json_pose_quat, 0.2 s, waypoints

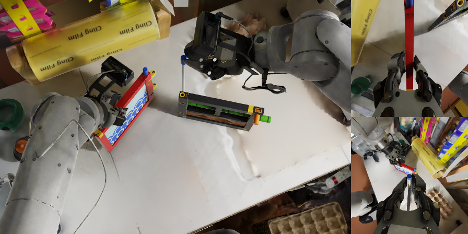R 507 -156 365, 47 73 -50, 85 -53 1, 11. L 538 11 168, 27 -42 -86, -85 -52 -1, 19. Camera 200 2 1063, 28 -12 -95, -39 -92 0
{"right": {"position": [0.507, -0.156, 0.365], "rotation": [0.237, -0.756, -0.422, -0.440], "gripper": 0.011}, "left": {"position": [0.538, 0.011, 0.168], "rotation": [0.123, 0.842, -0.473, 0.229], "gripper": 0.019}}

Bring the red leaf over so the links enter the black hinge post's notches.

{"right": {"gripper": 0.000}, "left": {"position": [0.528, 0.009, 0.173], "rotation": [0.125, 0.840, -0.473, 0.235], "gripper": 0.005}}
